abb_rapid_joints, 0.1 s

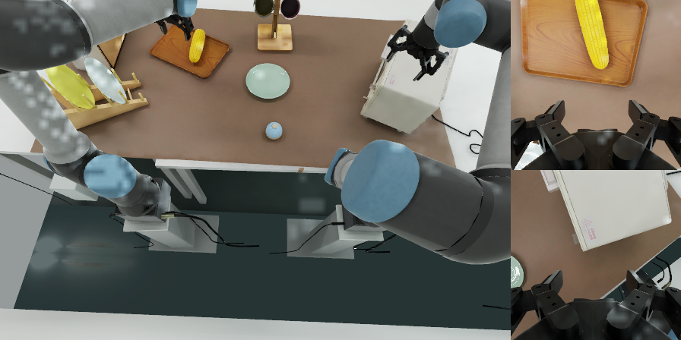R joints -204 -118 116 -89 -89 19, 330 -407 313, 3 1 -100, -68 -73 -3, 85. L joints -203 -77 100 -112 -90 -5, 566 317 187, 1 0 -100, -30 -95 0, 85. Camera -242 6 897, 37 0 -93, 4 -100 2
T_ROB_R: MoveAbsJ [-204.1,-117.7,115.6,-89.2,-88.9,18.7], vmax, fine, tool0;
T_ROB_R: g_MoveTo 84.9;
T_ROB_L: MoveAbsJ [-202.9,-77.3,99.5,-112.5,-90.1,-5.3], vmax, fine, tool0;
T_ROB_L: g_MoveTo 85.0;

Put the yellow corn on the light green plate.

T_ROB_L: MoveAbsJ [-202.5,-66.8,90.9,-114.2,-90.1,-12.3], vmax, fine, tool0;
